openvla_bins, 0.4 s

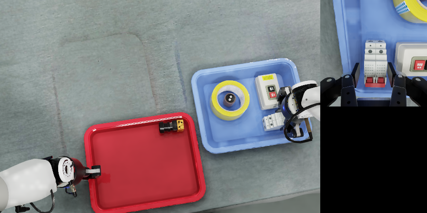R 344 37 1124, 0 27 96, -16 -95 27, 50. L -197 195 1119, 26 23 94, 96 -16 -22, 18. Camera 1159, 0 -26 -96

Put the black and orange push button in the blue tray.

97 120 98 130 136 173 147 128 128 128 128 128 128 0
